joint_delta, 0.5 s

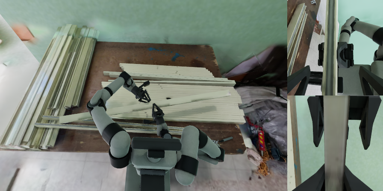R joints -3 54 -72 -141 -84 51 16, 353 -11 264, 91 36 22, -21 -6 98, 18. L joints -65 34 -60 -77 56 69 -94, 376 27 281, -57 -79 -23, -29 -8 96, 72. Camera -149 43 1185, 53 2 -85, 4 -100 0

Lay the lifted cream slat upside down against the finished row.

R492584479412537532398482 L434543510491421416473503
